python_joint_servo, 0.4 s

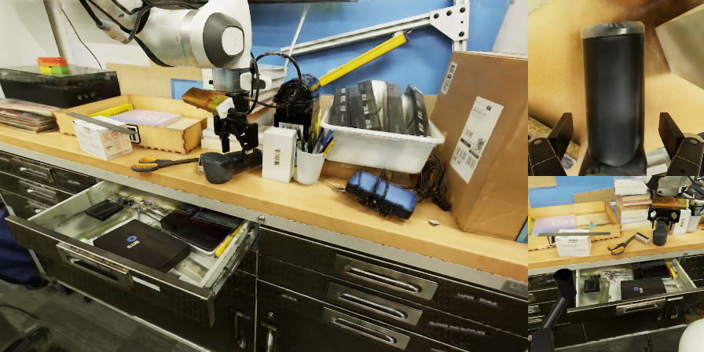R joints -16 24 20 -96 -11 121 20, 673 5 51, 2 -1 -100, -23 -97 0, 80. Camera 182 -379 329, 75 46 -47, 53 -85 3
arm.servo_j([-0.281, 0.418, 0.342, -1.668, -0.186, 2.106, 0.352])
arm.gripper.move(0.080)

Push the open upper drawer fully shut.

arm.servo_j([-0.339, 0.066, 0.345, -2.010, -0.042, 2.098, 0.255])
arm.gripper.move(0.040)
